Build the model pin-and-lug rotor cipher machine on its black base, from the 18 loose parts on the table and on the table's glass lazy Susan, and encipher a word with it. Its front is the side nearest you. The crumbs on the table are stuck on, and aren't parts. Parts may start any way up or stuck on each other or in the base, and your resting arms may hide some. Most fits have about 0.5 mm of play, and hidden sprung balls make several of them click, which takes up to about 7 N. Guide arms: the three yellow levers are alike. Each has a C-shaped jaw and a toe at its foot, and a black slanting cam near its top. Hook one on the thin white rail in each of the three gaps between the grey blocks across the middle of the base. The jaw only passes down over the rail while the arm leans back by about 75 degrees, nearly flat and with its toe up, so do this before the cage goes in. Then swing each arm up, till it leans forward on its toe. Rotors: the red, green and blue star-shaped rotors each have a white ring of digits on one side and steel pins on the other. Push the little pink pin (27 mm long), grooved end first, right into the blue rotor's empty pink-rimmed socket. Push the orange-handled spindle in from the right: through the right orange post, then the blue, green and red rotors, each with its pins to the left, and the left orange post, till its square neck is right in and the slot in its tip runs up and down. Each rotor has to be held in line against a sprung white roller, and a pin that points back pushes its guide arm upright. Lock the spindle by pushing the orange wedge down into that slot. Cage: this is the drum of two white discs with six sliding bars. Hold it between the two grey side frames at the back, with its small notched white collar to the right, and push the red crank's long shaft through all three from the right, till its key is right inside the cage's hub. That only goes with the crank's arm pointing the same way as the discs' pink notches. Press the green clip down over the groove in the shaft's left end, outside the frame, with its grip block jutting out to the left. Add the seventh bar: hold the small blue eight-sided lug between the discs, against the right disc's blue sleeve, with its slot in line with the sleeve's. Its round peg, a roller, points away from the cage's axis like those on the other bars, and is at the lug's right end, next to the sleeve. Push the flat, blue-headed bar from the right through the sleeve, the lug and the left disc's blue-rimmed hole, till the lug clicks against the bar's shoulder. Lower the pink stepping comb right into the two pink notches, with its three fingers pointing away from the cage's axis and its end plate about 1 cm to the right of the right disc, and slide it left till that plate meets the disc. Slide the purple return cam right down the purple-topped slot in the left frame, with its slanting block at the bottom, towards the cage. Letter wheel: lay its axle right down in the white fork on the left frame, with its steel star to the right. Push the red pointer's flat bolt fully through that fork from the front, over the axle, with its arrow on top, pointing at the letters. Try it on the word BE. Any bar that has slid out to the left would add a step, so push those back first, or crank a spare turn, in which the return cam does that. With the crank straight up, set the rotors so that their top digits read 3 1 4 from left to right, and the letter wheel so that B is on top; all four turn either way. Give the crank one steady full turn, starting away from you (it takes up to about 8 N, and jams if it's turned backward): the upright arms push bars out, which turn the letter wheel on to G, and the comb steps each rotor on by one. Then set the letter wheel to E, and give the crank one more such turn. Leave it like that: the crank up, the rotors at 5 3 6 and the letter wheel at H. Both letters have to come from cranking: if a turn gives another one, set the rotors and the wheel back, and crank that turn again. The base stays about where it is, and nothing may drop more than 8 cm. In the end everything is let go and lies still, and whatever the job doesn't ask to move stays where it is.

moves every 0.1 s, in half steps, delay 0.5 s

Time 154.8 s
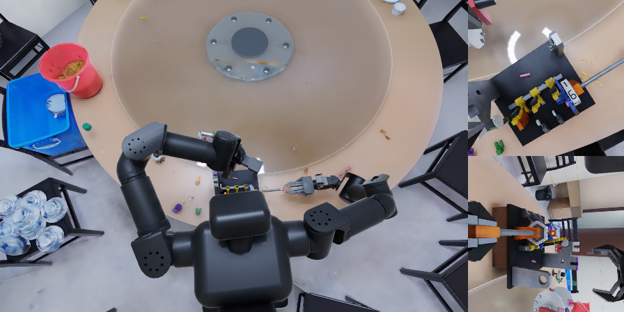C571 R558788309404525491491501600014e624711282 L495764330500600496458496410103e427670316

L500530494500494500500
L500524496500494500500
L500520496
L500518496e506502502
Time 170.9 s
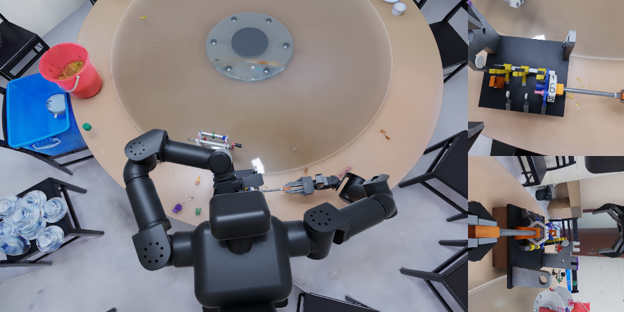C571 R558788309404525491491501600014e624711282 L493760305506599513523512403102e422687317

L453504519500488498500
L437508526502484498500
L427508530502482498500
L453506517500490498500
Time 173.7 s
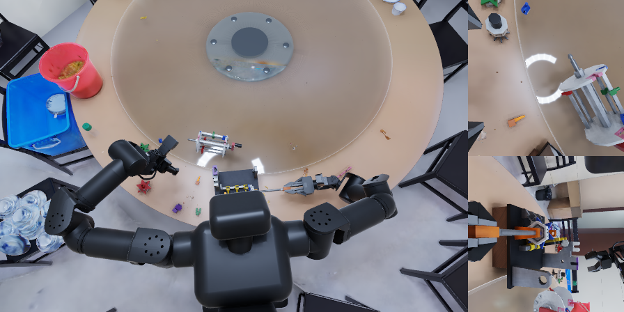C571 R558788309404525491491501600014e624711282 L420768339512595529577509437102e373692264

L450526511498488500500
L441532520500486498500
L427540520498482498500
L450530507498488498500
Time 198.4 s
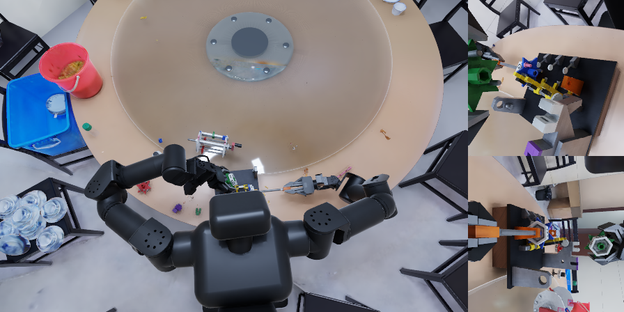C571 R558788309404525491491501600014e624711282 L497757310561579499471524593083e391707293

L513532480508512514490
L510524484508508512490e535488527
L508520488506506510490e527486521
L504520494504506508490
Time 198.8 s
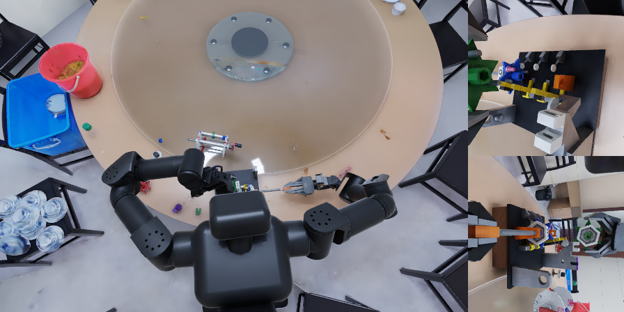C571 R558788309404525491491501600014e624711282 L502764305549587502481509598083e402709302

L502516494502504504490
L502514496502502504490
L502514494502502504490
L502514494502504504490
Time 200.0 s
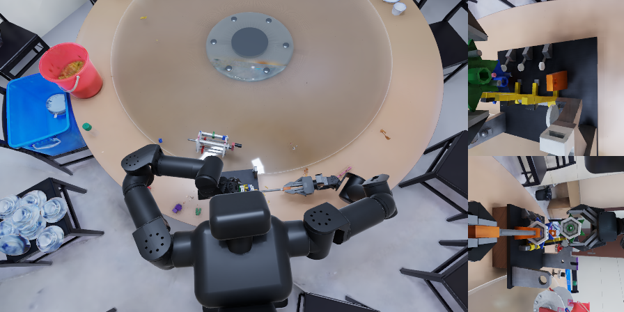C571 R558788309404525491491501600014e624711282 L505775301537592507491496599083e414708310

L500540500498500502490
L498540500
L502540500
L504538500
L502522498
L500518502
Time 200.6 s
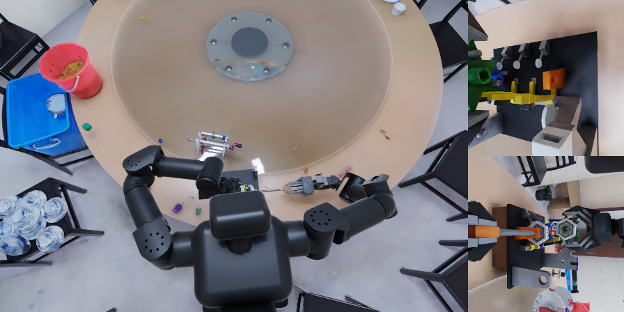C571 R558788309404525491491501600014e624711282 L506779302537593508491495599083e414710310

L500520508
L498520506
L498518502e502498502
L498516500e502498502
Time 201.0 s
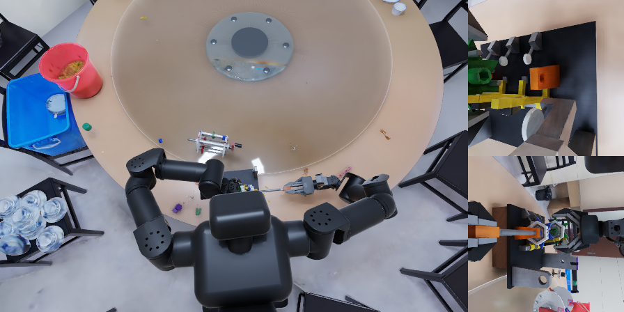C571 R558788309404525491491501600014e624711282 L506786303536593507491496600083e415714308

L496514500
L498508498
L500508496
L500512496
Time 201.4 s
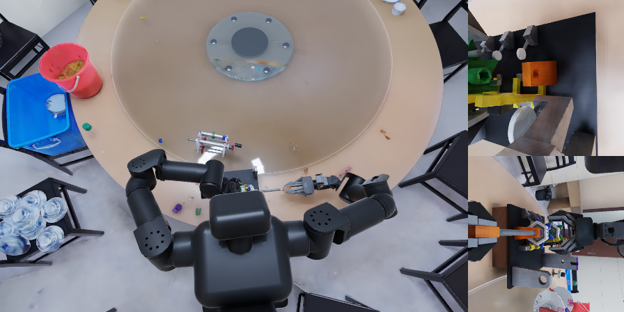C571 R558788309404525491491501600014e624711282 L506789304537593507491496600083e415715308

L500512496
L500508496
L500504498
hold
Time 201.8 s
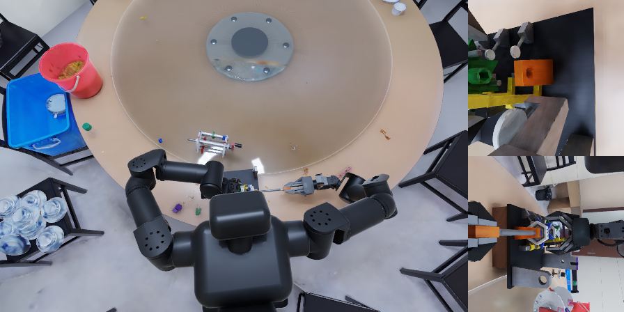C571 R558788309404525491491501600014e624711282 L506791305537593507491496600083e415715308

hold
hold
hold
R496500500
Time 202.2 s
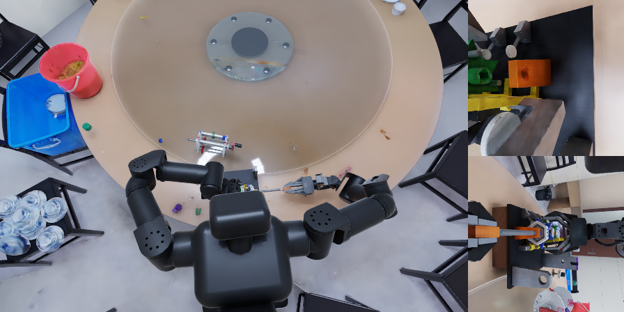C571 R558788309404525491491501600014e624711282 L506793304537593507491496600083e415715308

R490500500
R492500500
R492500500
R490500500
R490500500
R490500500
R492500500
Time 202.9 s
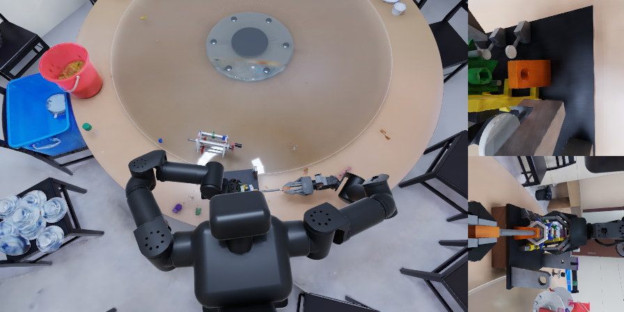C571 R557788309404525491491501600014e624710282 L506793304537593507491496600083e415715308

R496498500
hold
hold
hold
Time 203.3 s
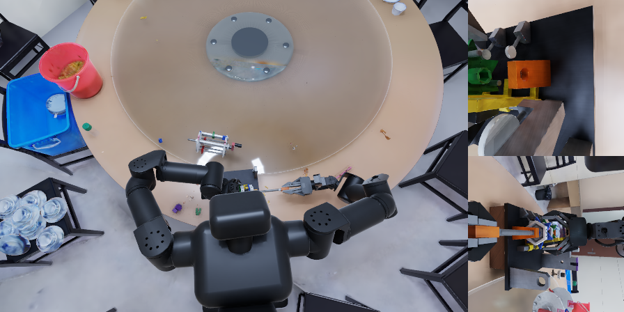C571 R556788309404525491491501600014e624710282 L506793304537593507491496600083e414715308

hold
R490500500502500498490
R480500499
R478500499
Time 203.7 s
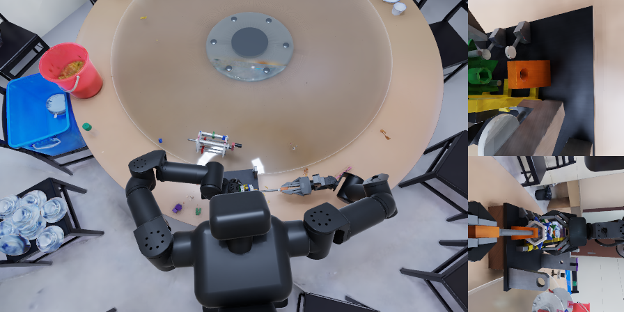C571 R555788309404525491491501600014e624710283 L506793304537593507491496600083e414715308

R482500499
R486500500
R492500500
R494500500
R492500500
R490500500
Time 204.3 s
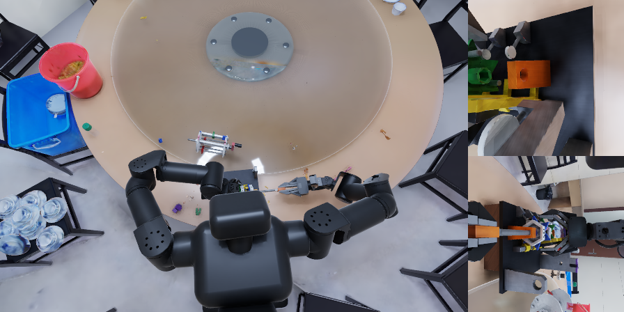C571 R551788309404526491491500600014e624710283 L506793304537593507491496600083e414715308

R488500500
R488500500
R494500500
hold
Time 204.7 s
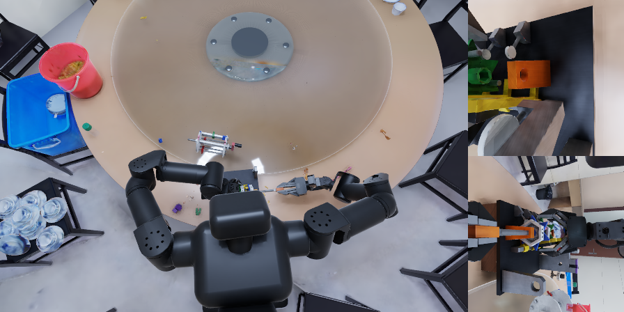C571 R550788308404526491491500600014e624709283 L506793304537593507491496600083e414715308

hold
hold
L504498500
L508498500
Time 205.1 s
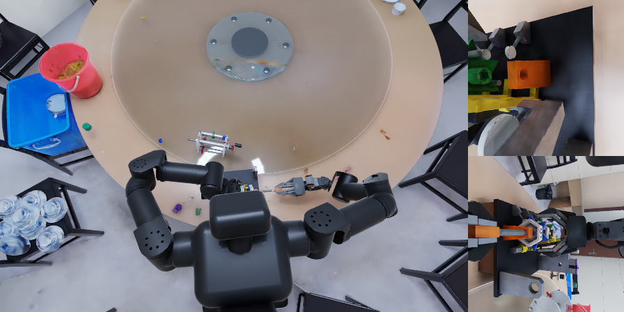C571 R548788308404526491491500600014e624709283 L506793304537593507491496600083e415716308

L506498500
L504498500
L504498500
L504498500
L504498500
L504498500
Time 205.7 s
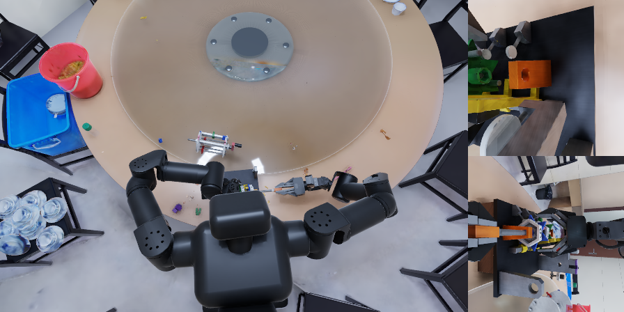C571 R548788308404526491491500600014e624709283 L506793304536593507491496600083e415716308

L504498500
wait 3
L500500500500500500520
L500500500500500500520
L498500500500500500518
L496502500500500502506
L488484500
L480464501
L490436506500494496500
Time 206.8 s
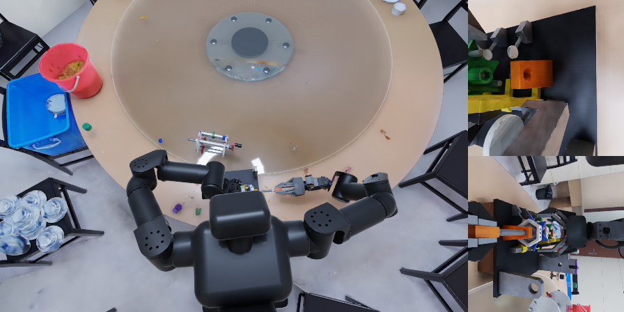C571 R548788308404526491491500600014e624709283 L507793304537593507491496600090e415716308

L504418508496488490500
L531412519491480482500
L551416526487474478500
L555422530485474478500
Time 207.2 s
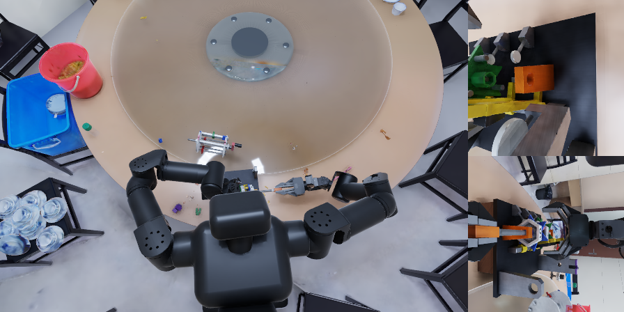C571 R548788308404526491491500600014e624709283 L506791303536593506491497600103e415715308

L551424530483474478500
L545426533483472478500
L539428537483472478500
L531432541481474479500
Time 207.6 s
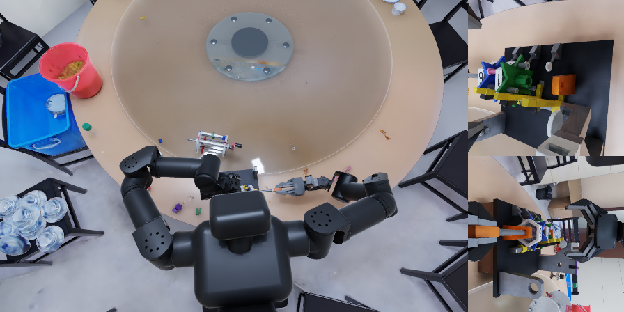C571 R548788308404526491491500600014e624709283 L510774304545589504481506598103e412709309

L525434543479474481500
L519438543479474481500
L513442548479472481500
L507446548477474481500
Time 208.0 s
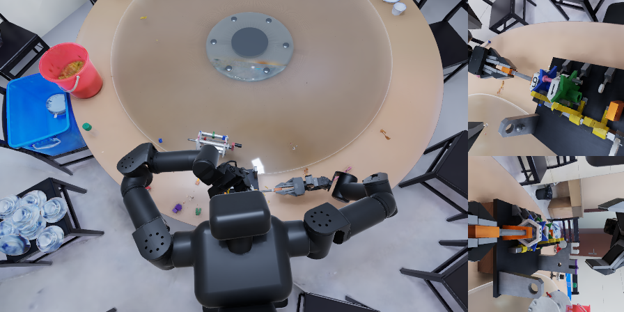C571 R548788308404526491491500600014e624709283 L521758308558581502465523591103e412707309

L503448548479474481500
L497450550477474481500
L493454550477474483500e478492489
L486458554477474483500e476494485
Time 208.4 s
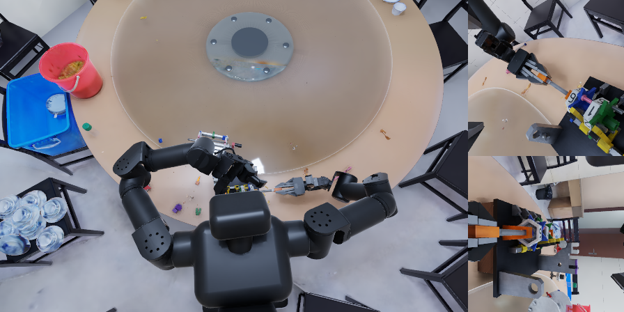C571 R548788308404526491491500600014e624709283 L527743316570571501454544578103e410707308

L478464553477476483500
L474468555475474481500
L472472553475476481500
L466478553475476483500
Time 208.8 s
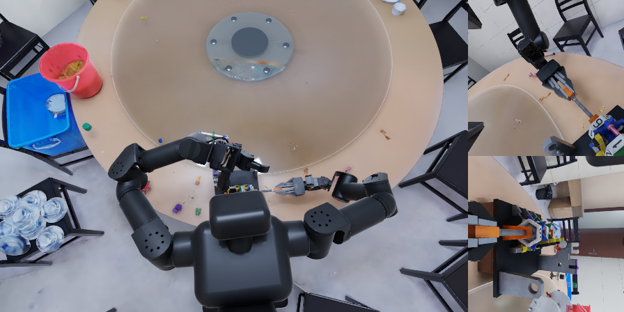C571 R548788308404526491491500600014e624709283 L529732326580560504450563559103e406707306

L460482555475476483500
L454488553473476481500
L450494554473476481500
L445500550475476483500
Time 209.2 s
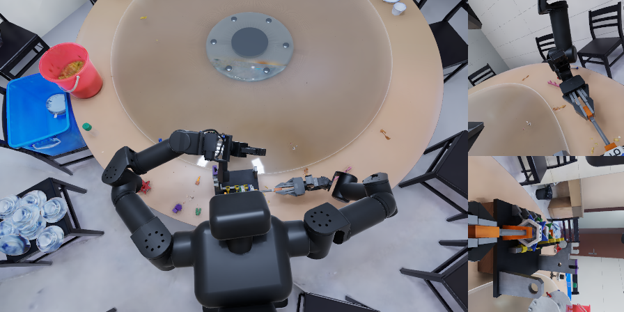C571 R548788308404526491491500600014e624709283 L525723336587549509452579538103e401707302

L441502550475476483500
L437508546473478481500
L435516542475478483500
L457516527484486490500
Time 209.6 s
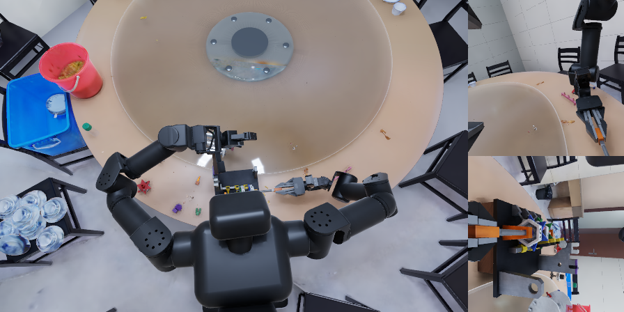C571 R548788308404526491491500600014e624709283 L518718347591538515460591514103e396709297

L457514523484486490500
L443514530480482485500
L451518527486486490500
L453524519486486490500
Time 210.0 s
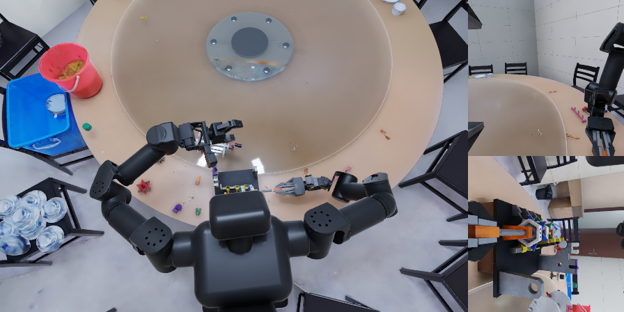C571 R548788308404526491491500600014e624709283 L506718356593528524473596491103e391711291

L443526518482484485500
L443530518484486488500
L444528516484486488500
L439530518482484487500
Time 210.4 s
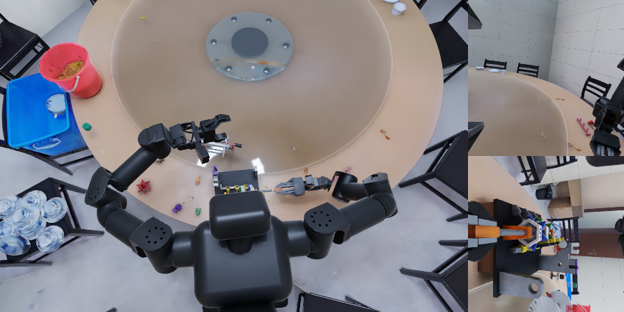C571 R548788308404526491491500600014e624709283 L497720362592523531484596476103e387712285

L442532514484486488500
L444534510484486488500
L438538506484486486500
L436542504484486486500
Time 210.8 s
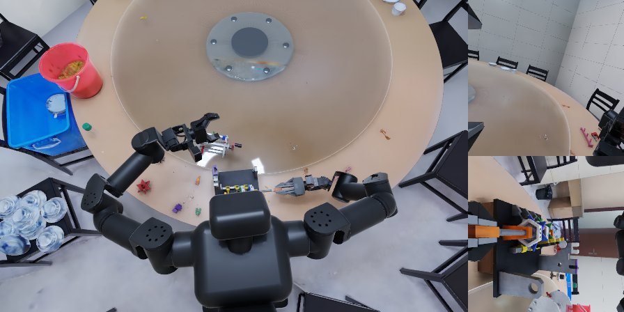C571 R548788308404526491491500600014e624709283 L486725366591518538497593464103e384713280

L438546502482486489500
L438548500482486487500
L436548498484484486500
L460534497490490494500
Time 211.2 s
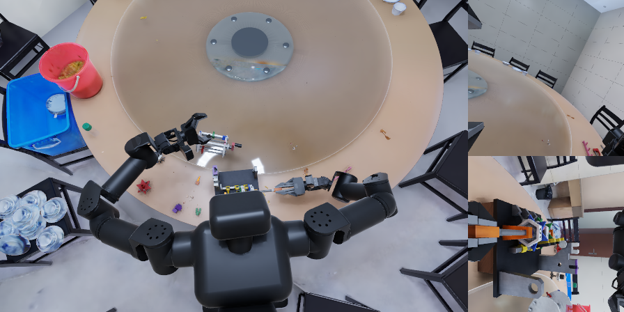C571 R548788308404526491491500600014e624709283 L475730369588513546511588454103e382713275

L462532493490492494500
L450536492488488488500
L436552490484486488500
L458538491488492492500
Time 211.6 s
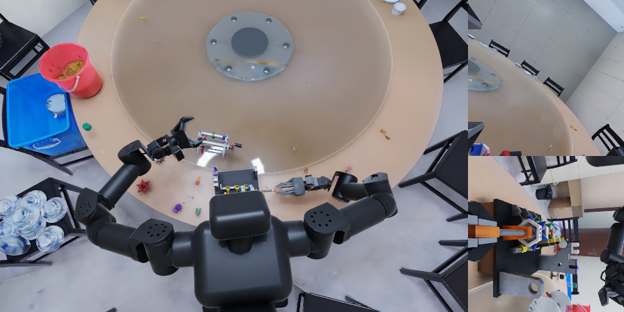C571 R548788308404526491491500600014e624709283 L462737370584509554526580446103e380713269

L458538489490490492500
L447542484488488488500
L439554480484486488500
L458538485490490492500
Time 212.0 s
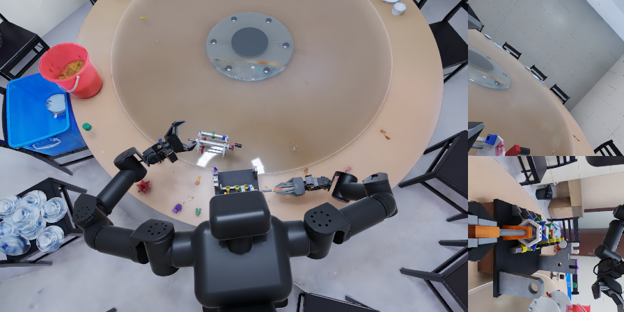C571 R548788308404526491491500600014e624709283 L453744370580507560537573443103e379713266

L459538483490492492500
L449542482488490488500
L441552478486486488500
L459538481492490494500
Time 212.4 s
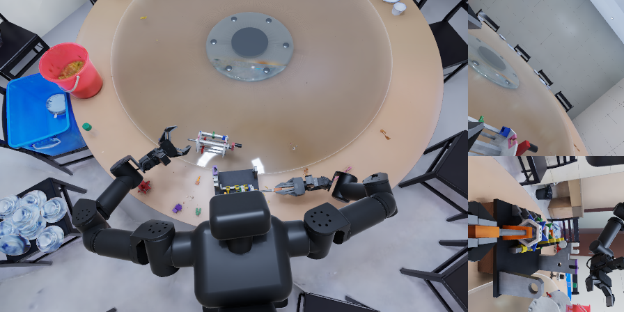C571 R548788308404526491491500600014e624709283 L443751368575506566547565440103e378714263

L461538477492492494500
L453542473490488490500
L447552468488486488500
L463538473492492492500
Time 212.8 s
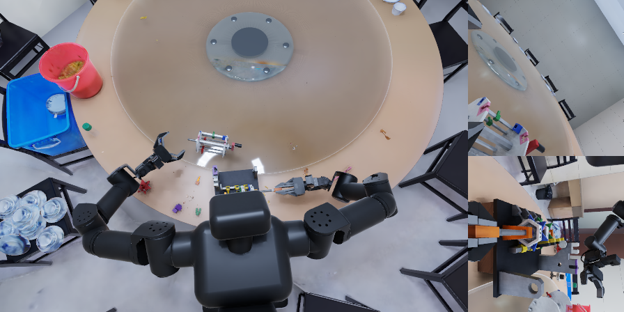C571 R548788308404526491491500600014e624709283 L433758365570505571557556440103e378715260

L465538473492492494500
L457540469490488490500
L449550464488488488500
L465538473492492492500
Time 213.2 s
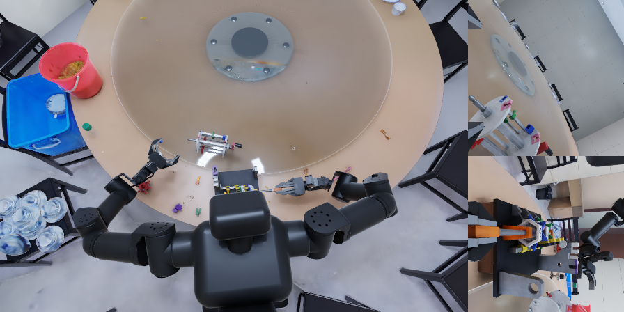C571 R548788308404526491491500600014e624709283 L424765361564504577566548442103e378717257

L467538471492492494500
L459538465492488490500
L455550457490488490500
L471536467492494494500
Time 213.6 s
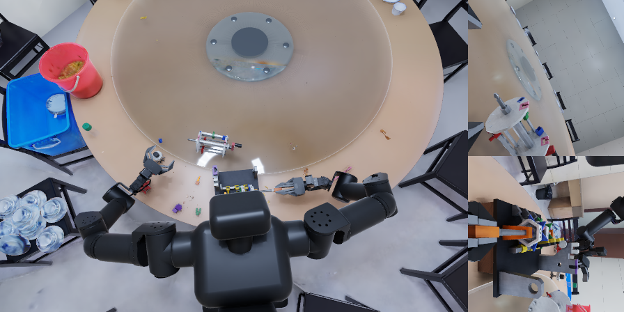C571 R548788308404526491491500600014e624709283 L415773356558505581574539445103e379719255

L469534467494492494500
L461536461494488490500
L461550451490488490500
L473534463492492494500
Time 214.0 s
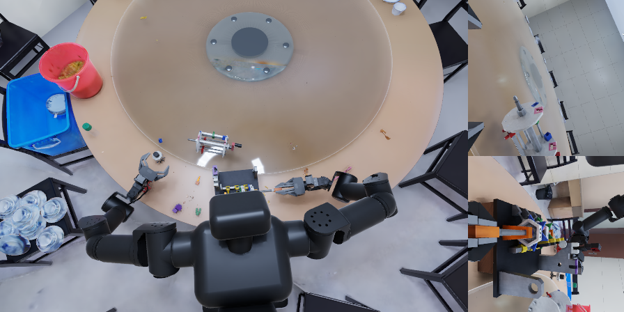C571 R548788308404526491491500600014e624709283 L407780350551505586581531450103e380722253

L473532463494492494500
L463534457494490490500
L460544449492488490500
L475532463494492494500
